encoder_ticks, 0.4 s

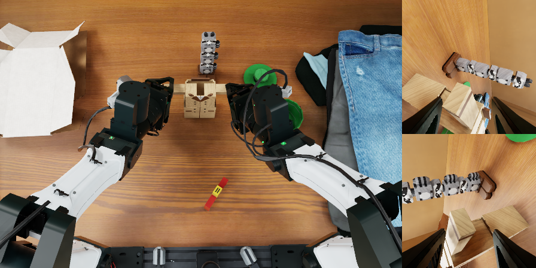R joints 26 89 39 19 -3 90, 382 -61 122, 75 40 -52, -47 -24 -85, 49. L joints -20 87 39 17 6 -89, 390 90 134, 77 -39 -50, 46 -19 86, 50. Camera 29 35 866, 32 -3 -95, -1 -100 2
2346,3066,2493,2260,2019,3067,49,1815,3036,2491,2242,2114,1036,50

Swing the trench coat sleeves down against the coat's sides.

2345,3062,2515,2204,2081,3099,50,1799,3034,2492,2204,2029,1014,50
